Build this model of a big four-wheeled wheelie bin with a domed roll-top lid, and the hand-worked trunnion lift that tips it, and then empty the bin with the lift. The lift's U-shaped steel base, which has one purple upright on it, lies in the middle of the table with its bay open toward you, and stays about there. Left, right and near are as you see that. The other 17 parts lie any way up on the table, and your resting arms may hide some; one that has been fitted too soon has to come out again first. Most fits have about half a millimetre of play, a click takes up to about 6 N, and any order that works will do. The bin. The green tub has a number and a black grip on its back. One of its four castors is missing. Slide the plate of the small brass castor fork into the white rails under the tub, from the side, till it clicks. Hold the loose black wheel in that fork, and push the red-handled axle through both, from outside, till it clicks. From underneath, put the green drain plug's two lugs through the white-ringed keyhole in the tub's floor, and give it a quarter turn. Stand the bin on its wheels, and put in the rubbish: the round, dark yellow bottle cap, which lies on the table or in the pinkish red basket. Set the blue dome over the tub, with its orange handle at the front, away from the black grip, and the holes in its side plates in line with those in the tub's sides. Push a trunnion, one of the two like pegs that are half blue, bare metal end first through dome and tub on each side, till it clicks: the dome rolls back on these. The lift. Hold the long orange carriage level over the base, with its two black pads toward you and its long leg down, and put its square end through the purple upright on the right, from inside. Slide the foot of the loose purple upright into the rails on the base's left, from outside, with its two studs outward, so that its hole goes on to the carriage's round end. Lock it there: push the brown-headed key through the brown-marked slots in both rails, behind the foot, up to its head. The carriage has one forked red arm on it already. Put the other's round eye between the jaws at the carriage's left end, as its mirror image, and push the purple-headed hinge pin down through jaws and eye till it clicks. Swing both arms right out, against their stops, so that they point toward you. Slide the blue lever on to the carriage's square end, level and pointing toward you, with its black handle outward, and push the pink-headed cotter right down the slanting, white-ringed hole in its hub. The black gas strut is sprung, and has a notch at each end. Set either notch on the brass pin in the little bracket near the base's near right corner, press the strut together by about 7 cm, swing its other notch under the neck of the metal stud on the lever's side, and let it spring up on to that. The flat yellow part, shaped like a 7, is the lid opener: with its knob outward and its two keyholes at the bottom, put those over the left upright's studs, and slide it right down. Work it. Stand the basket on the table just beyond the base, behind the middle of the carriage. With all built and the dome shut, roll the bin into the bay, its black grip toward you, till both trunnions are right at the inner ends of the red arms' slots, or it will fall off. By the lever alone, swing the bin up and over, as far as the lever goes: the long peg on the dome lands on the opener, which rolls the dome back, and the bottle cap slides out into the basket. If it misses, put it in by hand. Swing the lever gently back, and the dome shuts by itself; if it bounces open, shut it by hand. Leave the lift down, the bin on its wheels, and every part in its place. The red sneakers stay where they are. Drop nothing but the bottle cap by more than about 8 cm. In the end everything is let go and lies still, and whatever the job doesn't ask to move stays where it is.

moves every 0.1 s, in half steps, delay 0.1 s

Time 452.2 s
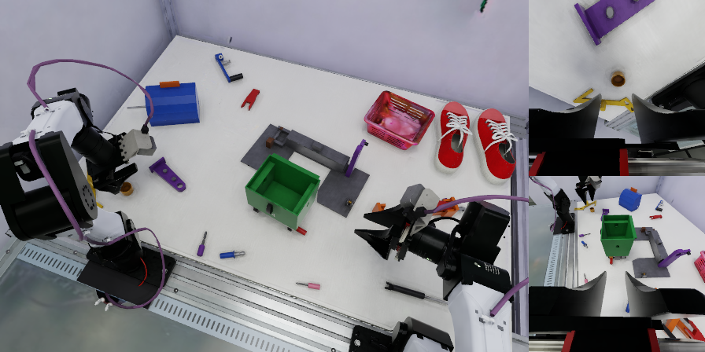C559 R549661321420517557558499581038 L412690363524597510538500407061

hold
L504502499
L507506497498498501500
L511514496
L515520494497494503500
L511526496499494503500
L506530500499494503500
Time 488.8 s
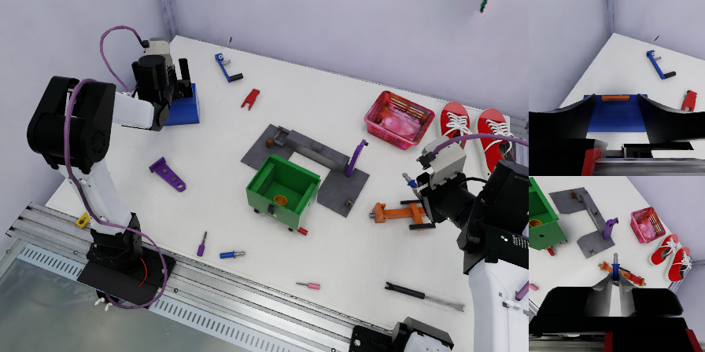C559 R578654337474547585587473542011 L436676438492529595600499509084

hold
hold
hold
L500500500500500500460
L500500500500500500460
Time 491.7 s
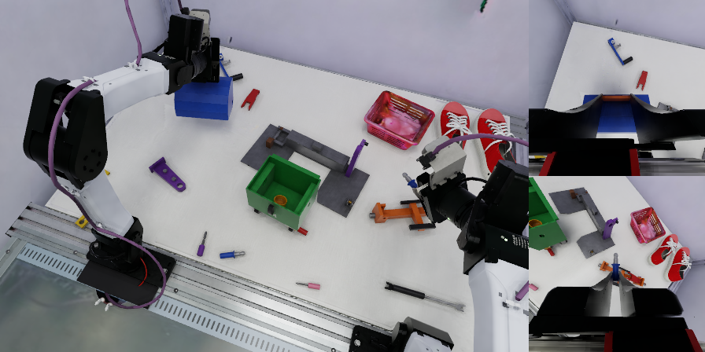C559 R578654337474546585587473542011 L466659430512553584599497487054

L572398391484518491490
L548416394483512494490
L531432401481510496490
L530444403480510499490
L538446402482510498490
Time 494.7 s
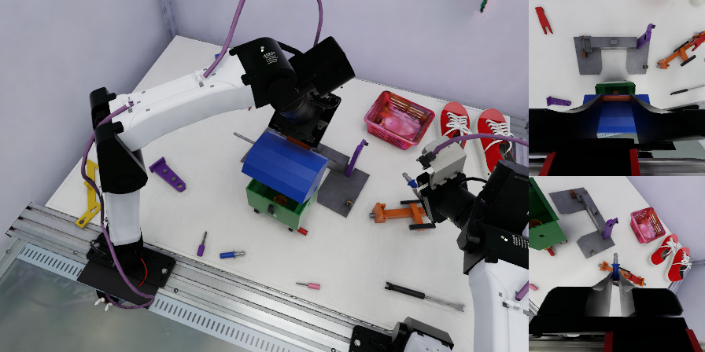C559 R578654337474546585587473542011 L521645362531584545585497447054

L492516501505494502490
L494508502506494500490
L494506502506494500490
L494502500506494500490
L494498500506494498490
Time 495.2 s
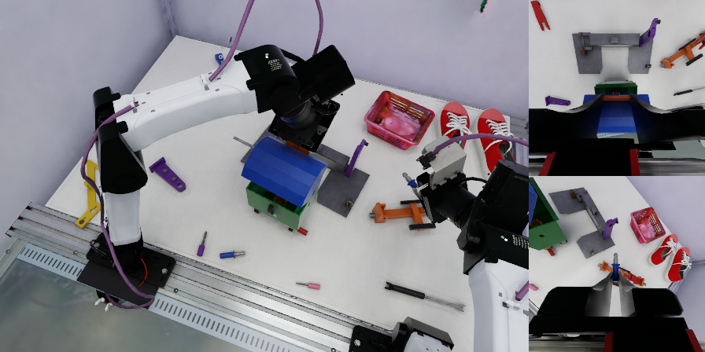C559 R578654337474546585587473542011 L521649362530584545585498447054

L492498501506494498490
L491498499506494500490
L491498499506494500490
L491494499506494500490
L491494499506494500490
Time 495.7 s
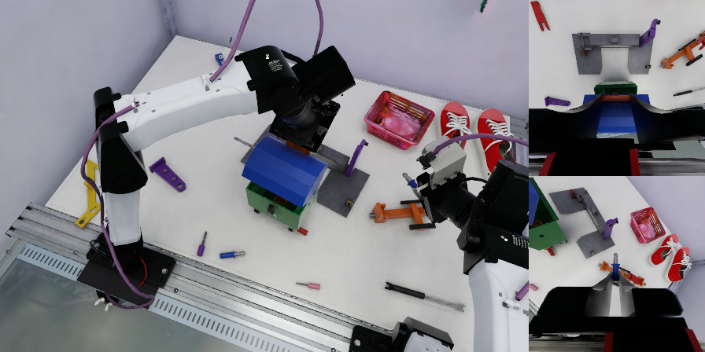C559 R578654337474546585587473542011 L521649362530584545585498447054

L491494499506494498490
L491496499506494498490
L491496499506494498490
L491496499506494500490
L491494499506494500490
L491492499506494498490
L491492499506494498490
L490492497506494498490
L490492497506494498490
L490492497506494498490
L491492499506494498490
L491492499506494498490
L491492499506496498490
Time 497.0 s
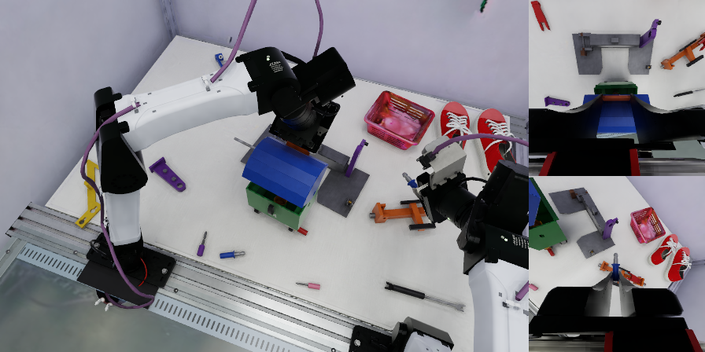C559 R578654337474546585587473542011 L521650362529584545585499448054

L491490499506496498490
L491490499504496499490
L491488499504496499490
L491488499504496499490
L491488499504496499490
L491488499504496499490
L491488499506496498490
L491488499
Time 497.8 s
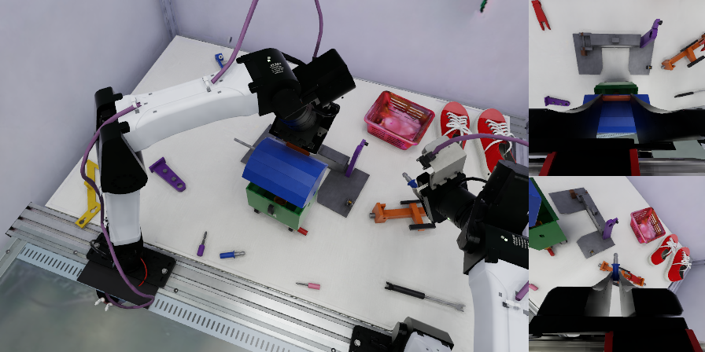C559 R578654337474546585587473542011 L521650363528584546586499449054

L492488497
L490490497
L491490499
L491490499
L493490498
L491490499
L493490498
L493490498
L493490498
L493490498
L493490498
L493490498
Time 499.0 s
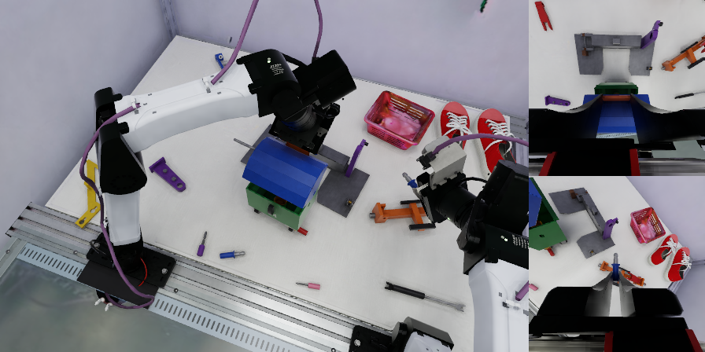C559 R578654337474546585587473542011 L521649363528583548586500449054

L493494498
hold
hold
L500504500
L502504499
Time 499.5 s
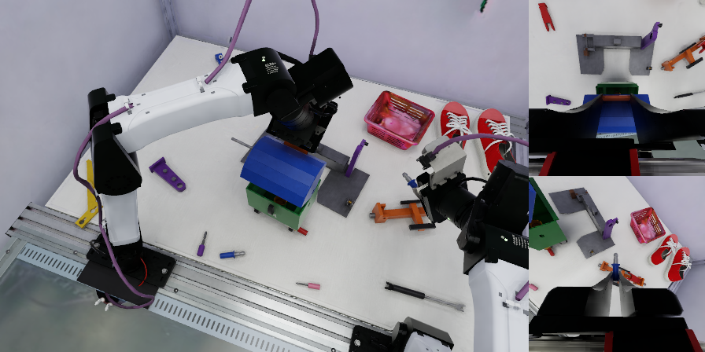C559 R578654337474546585587473542011 L520648362529583548586499450054

hold
L502506499
L503508501
L503512501
L505512502
L507512502
L507508502
L507504502
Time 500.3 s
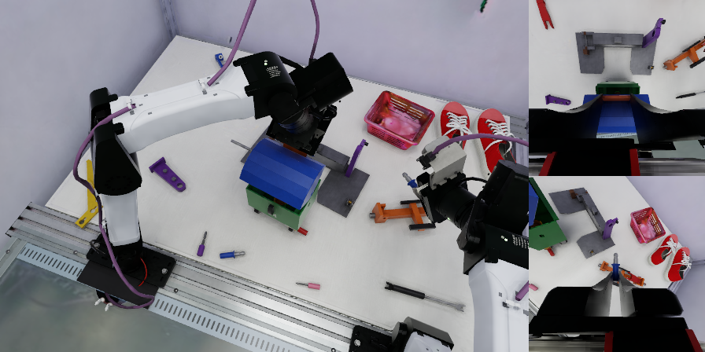C559 R578654337474546585587473542011 L520650362528583548586500450054

L507502502
L507500502
L505500502
L505500502
L505500502
L504500500
L504500500
L504500500
L505500502
L505500502
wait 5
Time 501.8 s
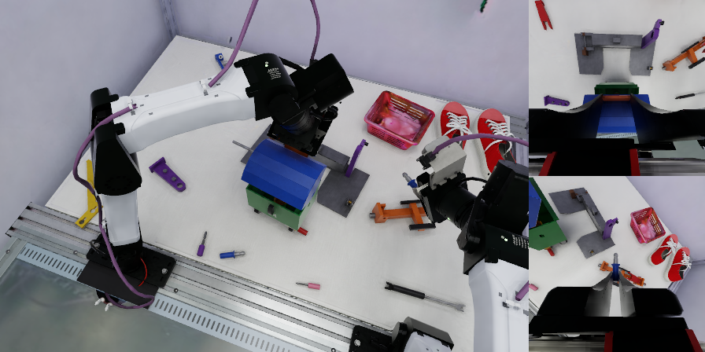C559 R578654337474546585587473542011 L520650362529583548586499450054

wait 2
L500502500
L498502501
L498502501
L498502501
L497504499
L497506499
L497508499
L497508499
L497508499
L497508499
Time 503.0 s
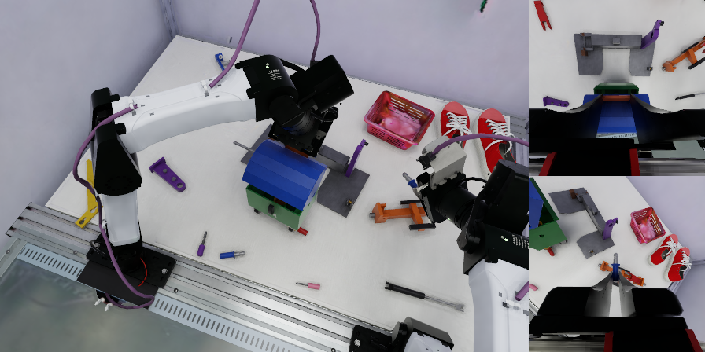C559 R578654337474546585587473542011 L521651362529583548586499450054

L497508499
L496508500
L497506499
L496504500
L496502500
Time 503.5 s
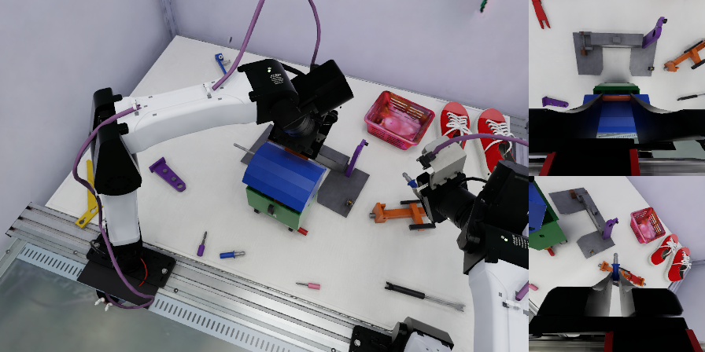C559 R578654337474546585587473542011 L521653362528583548586500450054

L496500500500500500490
L496500500
L496502500
L496502500
L496502500
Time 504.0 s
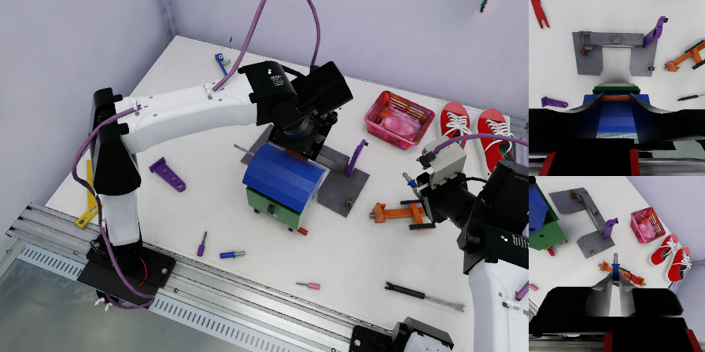C559 R578654337474546585587473542012 L521654362528583548586500450054

L496498500
L496498500
L496498500
L496498500
L496498500
L496498500
L496496500
L497496499
hold
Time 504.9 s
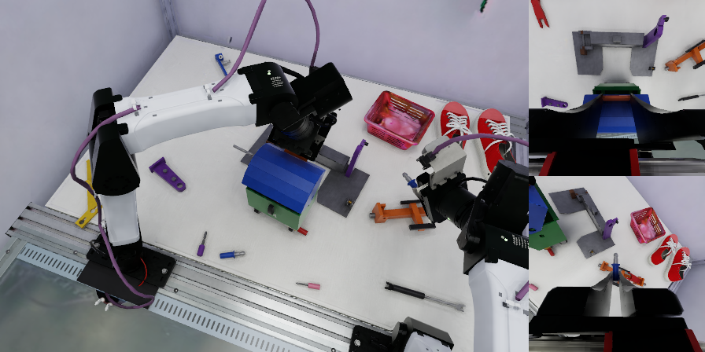C559 R578654337474546585587473542012 L520654362528583548586500450054

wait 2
L497504499
L497512499
L497516499
L498516501
L500514500
L500514500
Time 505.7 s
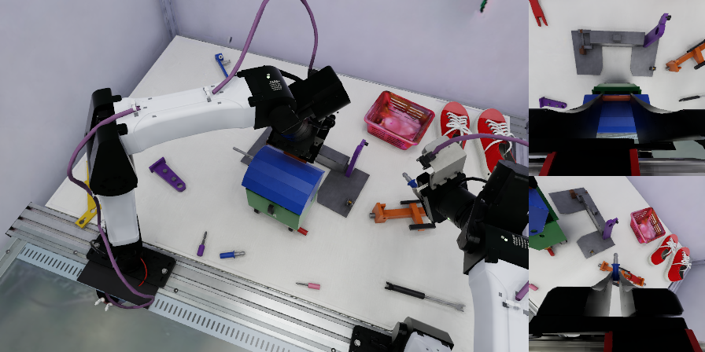C559 R578654337474546585587473542012 L520656362528583548587500450054

L500514500
L500514500
L500512500498502501490
L500512500
L500512500
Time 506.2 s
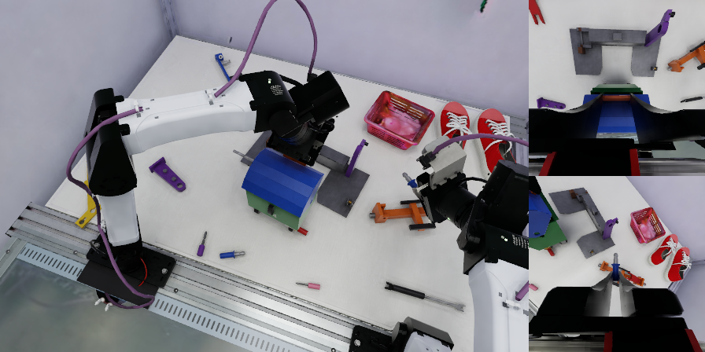C559 R578654337474546585587473542012 L520659362528583548587500450054

L500514500
L500514500
L499514498
L501512497
L501512497
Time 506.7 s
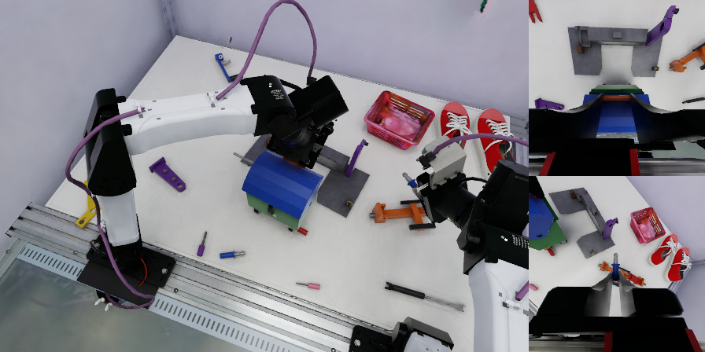C559 R578654337474546585587473542012 L520661362528583548587500450054

L501514497
L501514497
L501510497
L502506499
hold
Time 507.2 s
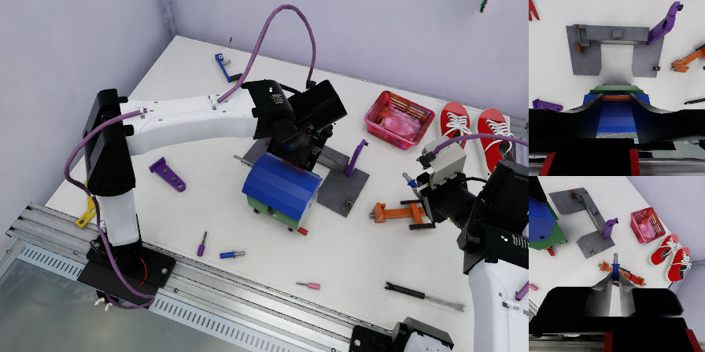C559 R578654337474546585587473542012 L520663362528583548587500450054

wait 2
R489508500500494500490
R477514502500488500490
R456528502499478498490
R436540501499470498490
R419556496497462499490
R414558492500458500490
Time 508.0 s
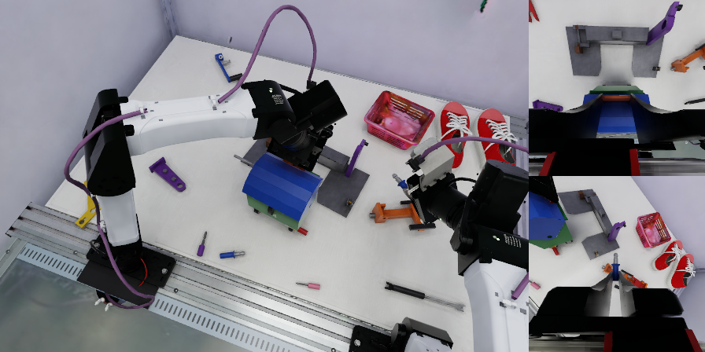C559 R572656337467547582583473549012 L520663362528583548586500450054

R433544493502466499490
R432544490502464499490
R429542487504462499490
R435540486502466499490
R432546479500464500490
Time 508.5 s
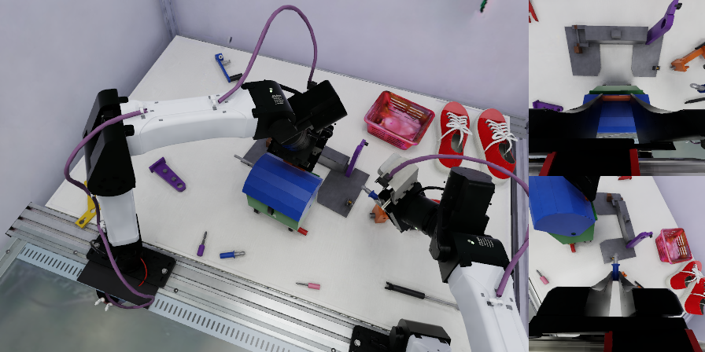C559 R557665335448547571568472568012 L520663362528583547586500449054

R438544477502466499490
R447538479502472499490
R451538478500472500490
R458530480500476500490
R461528481500478500490
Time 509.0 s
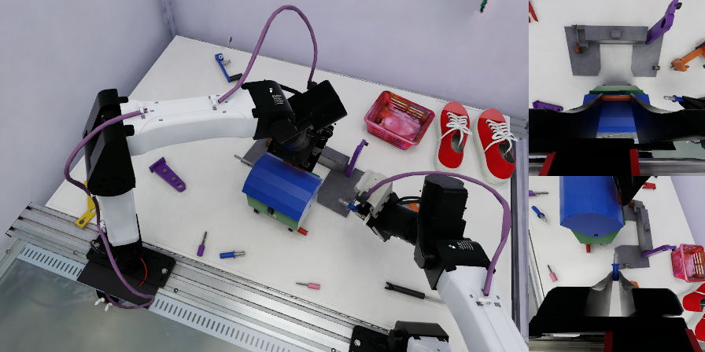C559 R549669333439547564558472576012 L520663362528583547586500449054

R461528483498480501490
R465526488498484501490
R469524491498486501490
R473522491498490501490
R479518495498494501490
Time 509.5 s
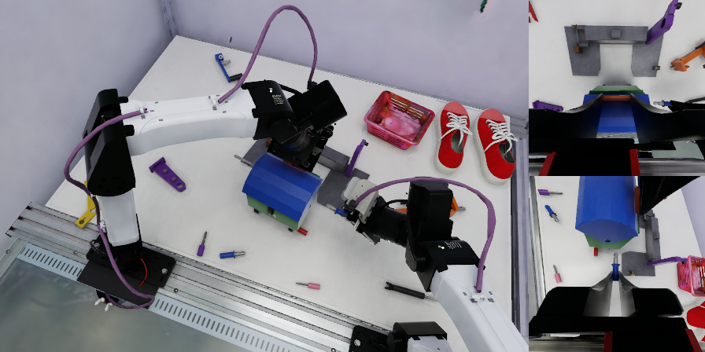C559 R543672331433547558550471581012 L520663362528583547586500449054

R480516499
R484518502
R487520501494502500490
R492520501494504500490
R497518499494504500490
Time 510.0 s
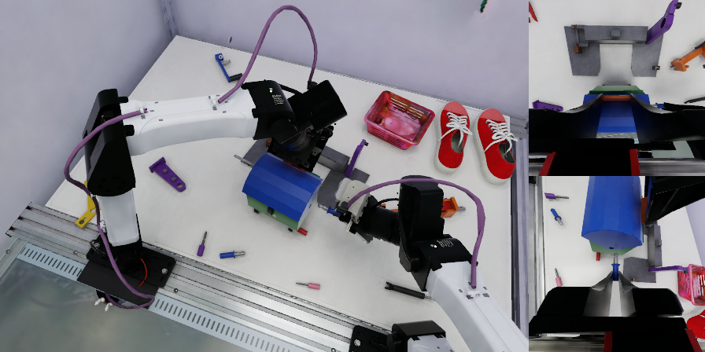C559 R539672332431545556547469583012 L520663362528584547586500449054

R499518498494504500490
R501520497494504500490
R502520495494504500490
R502520495494504500490
R502520495494504500490
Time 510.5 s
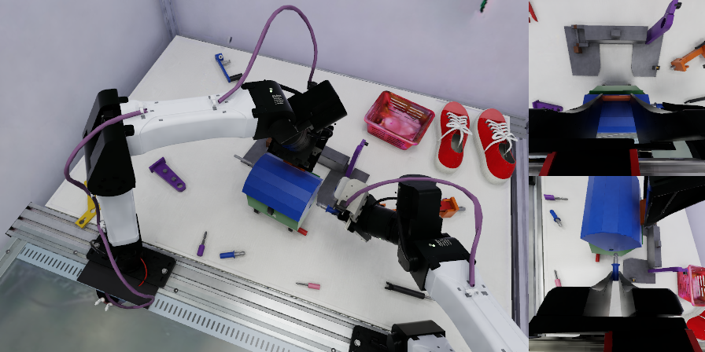C559 R539671333431545556547469583012 L520663362528584547586500449054

R502520493494504500490
R502520493493504498490
R502522493491504499490
R502520493491504499490
R502520493492504501490
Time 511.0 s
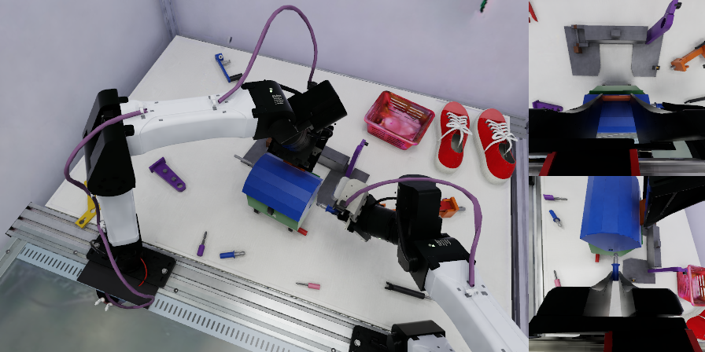C559 R539671333431545557547469582012 L520663362528584547586500449054

R502520493492504501490
R502520493494502500490
R502520493493502498490
R502520493493502498490
R502520493493502498490
R502520493493502498490
R502520493493502498490
R502520493494502500490
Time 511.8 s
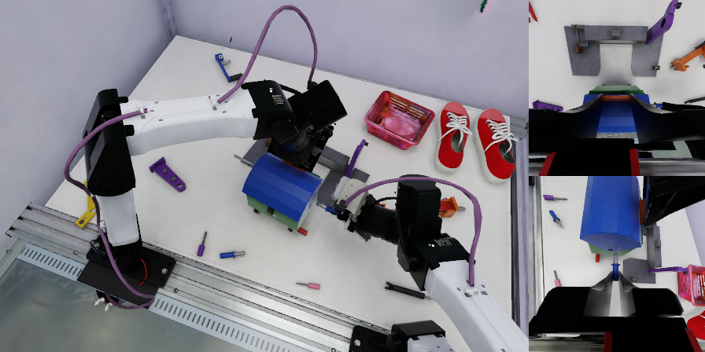C559 R539672333431545556548470583012 L520663362528584547586500449054

R502516493494502500490
R502510495
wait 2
R499502498
R497502497499502503490
R492502497500502504490
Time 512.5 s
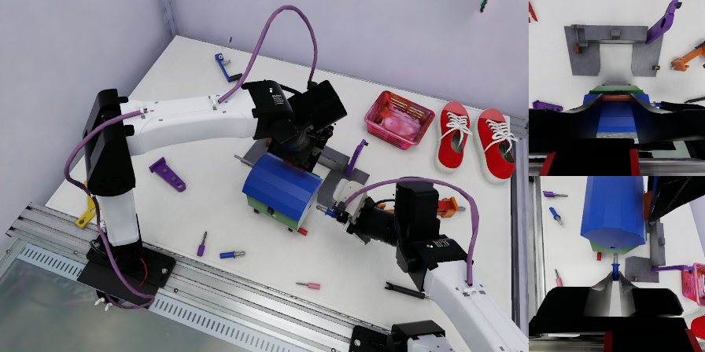C559 R539674332431547556548471583012 L520663362528584547586500449054

R490502495502502506490
R490498497504500505490
R492492501507502506490
R495488504506502504490
R495490504505502502490
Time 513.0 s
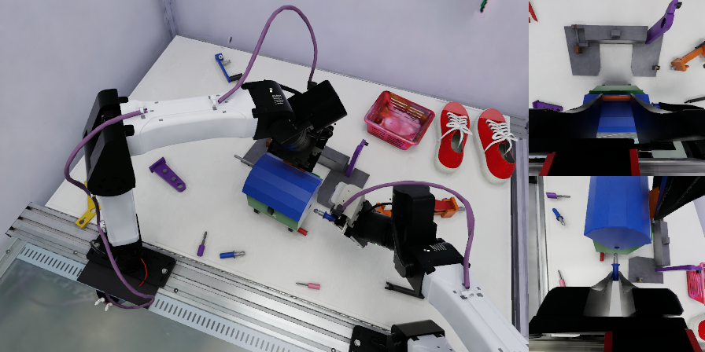C559 R537675331431546556549473583012 L520663362528584547586500449054

R497490503
R500490504
R501490504
R501490504
R501490504
R501490504
R501490504
R500492504
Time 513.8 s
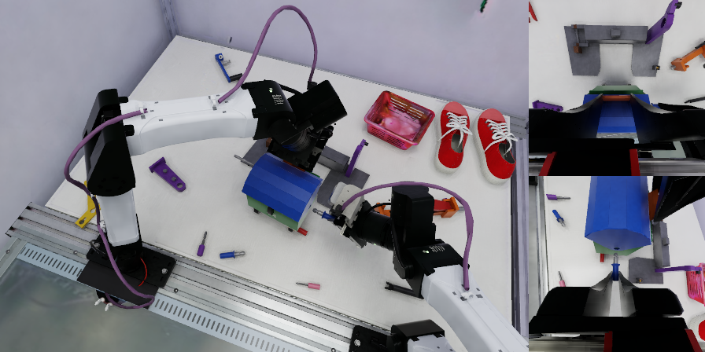C559 R537675331431545556549473583012 L520663362528584547586500449054

R501494502
R501496502
hold
hold
hold
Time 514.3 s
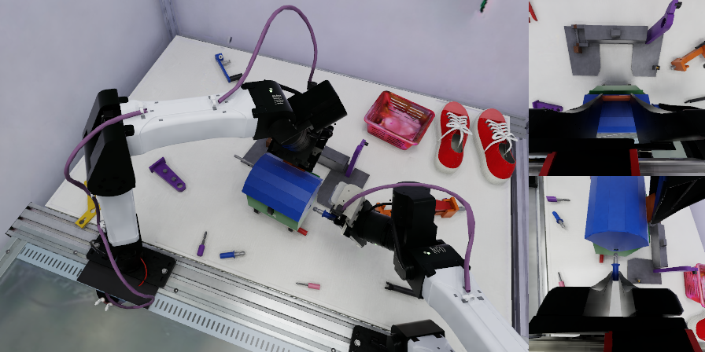C559 R537674331431544557549471582012 L520663362528584547586500449054

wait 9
R501502502
R503502501
hold
R503504501
R498504501
R496504501
R494504502
R494506502
R494506502
R492506501
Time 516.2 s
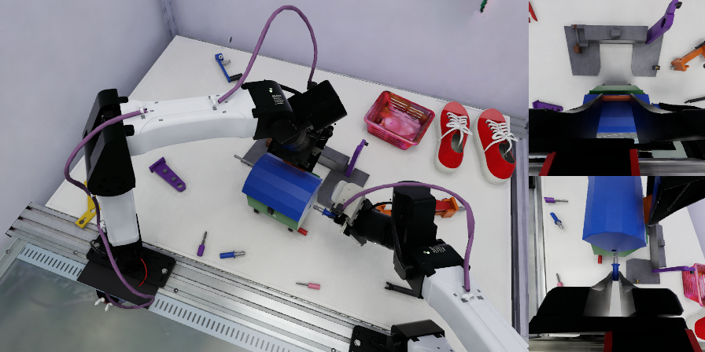C559 R537674332431544558550471582012 L520663362528584547586500449054

R490504502
R490504502
R490504502
R491502504
R489500504498496501490
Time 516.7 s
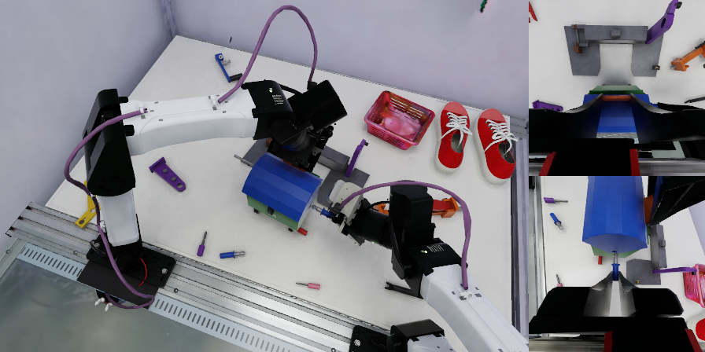C559 R536674332431544558550471582012 L520663362528584547586500449054

R489500504
R489498504
R487494505
R486490508
R486490508
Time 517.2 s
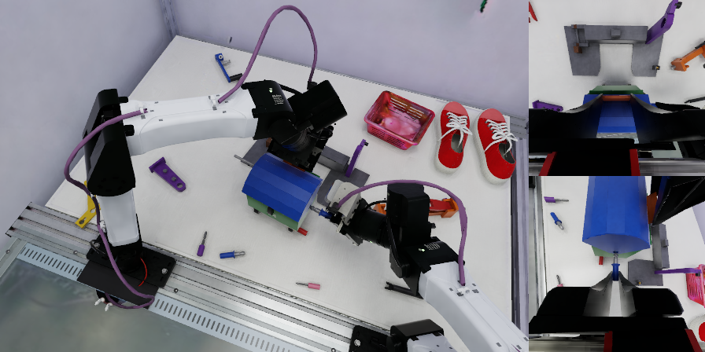C559 R535675332431545556549473583012 L520663362528584547586500449054

R488490509
R486488509
R486488509
R488486509
R488484509505498502490
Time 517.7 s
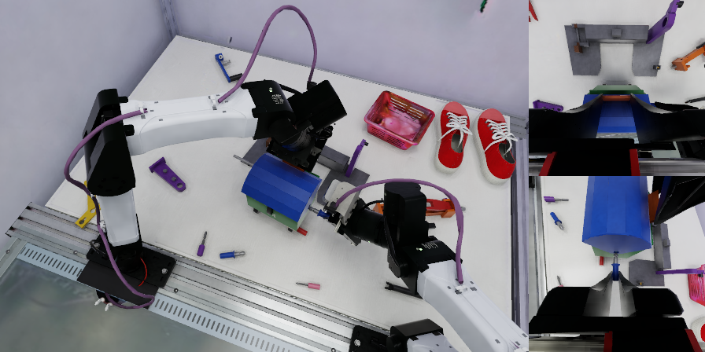C559 R535676332431546556550473583012 L520663362528584547586500449054

R490484508505498502490
R490484508505498502490
R490484508505496502490
R490484508507496502490
R490484508507496502490
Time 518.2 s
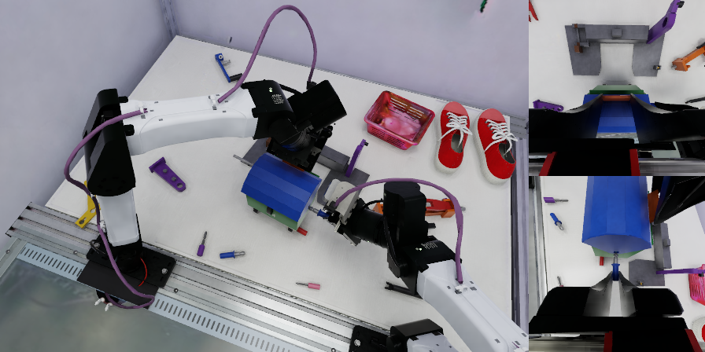C559 R535676332431546557550474582012 L520663362528584547586500449054

R490484508507496502490
R490484508507496502490
R490484508507496502490
R490484508507496502490
R490486508505496502490
R490486508505496502490
R492486507505496502490
R493484505505496502490
R493484505
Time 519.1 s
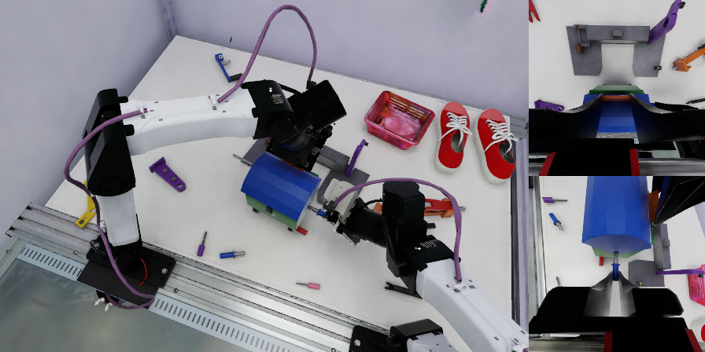C559 R535676333431545557550473582012 L520663362528584548586501449054

R493484505505496502490
R493484505505496502490
R493484505505496502490
R493486505
R493484505
R493486505
R493486505
R493486505
R495486504
R498486501
R500486500
R502486499
R502486499
R502486499
R500486500
R500488500
R500488500
R500488500
R500488500
R500488500
R499488498
R499490498
R500494500
hold
L496500500
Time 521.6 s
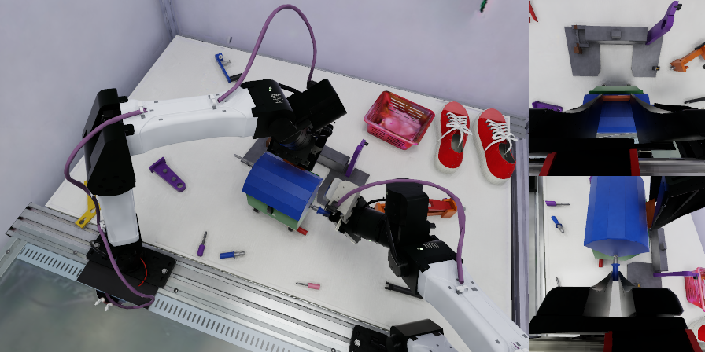C559 R534674333430543557549472582012 L520663362529584547586499449054

L496500500
hold
hold
L496500500
L496500500
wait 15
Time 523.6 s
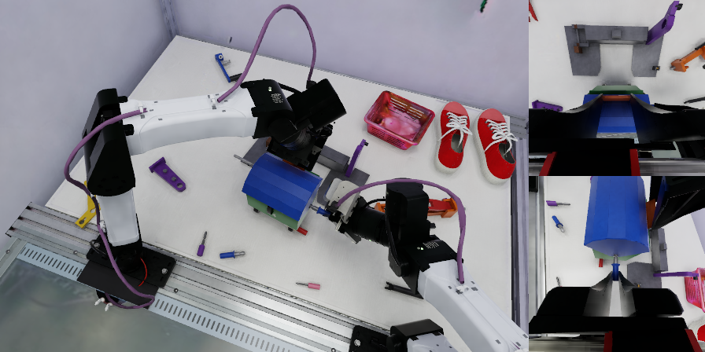C559 R534674333429543556549472583012 L520663362528584547586499449054

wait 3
R499500503
R498498505
R496498506
R496498506
R496498506
R494498507
R492498507
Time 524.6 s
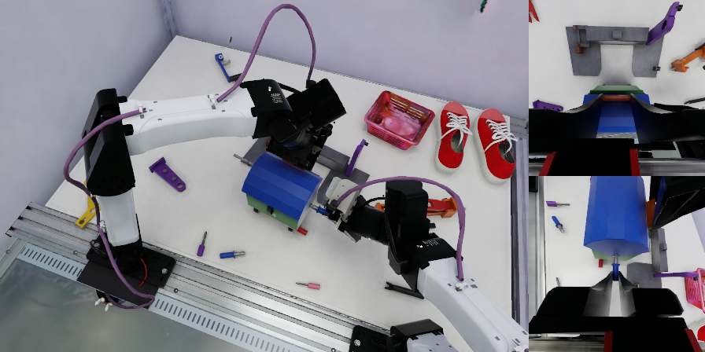C559 R534674333429544556549472583012 L520663362528583548586500450054

R492498507
R492498507
R493498509
R493498509
R493498509
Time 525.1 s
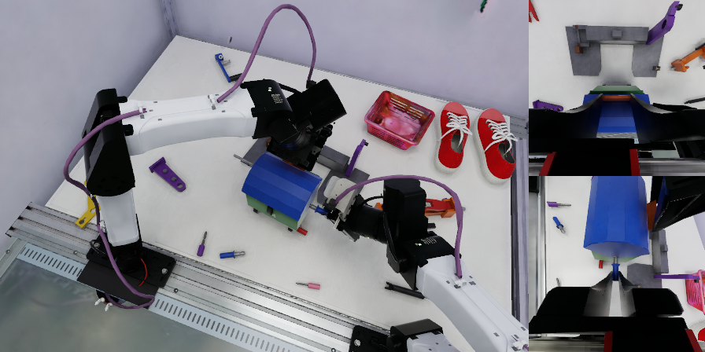C559 R533674334429544555548473584012 L520663362528583547586500449054

R493498509
R495498508
R497498508
R501498508
R501498508
